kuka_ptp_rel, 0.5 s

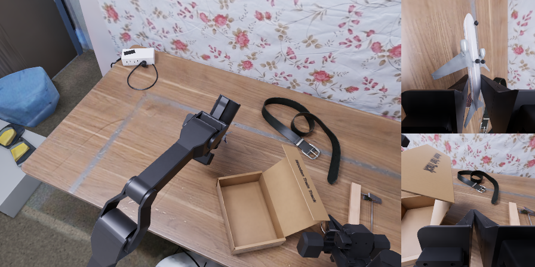R joints -5 90 41 25 -23 -9, 437 -221 140, 87 31 -37, 33 -94 -2, 0. L joints -16 139 129 -42 -16 -93, 604 130 120, 64 11 -76, 77 -15 63, 14. Camera 143 13 783, 54 19 -82, 35 -94 1

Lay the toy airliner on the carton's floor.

R: PTP_REL {A1 0.15, A2 0.01, A3 -0.21, A4 0.45, A5 0.00, A6 0.11}
L: PTP_REL {A1 -3.44, A2 -2.01, A3 -1.72, A4 -5.91, A5 8.44, A6 13.94}
L: GRIP(0.0)
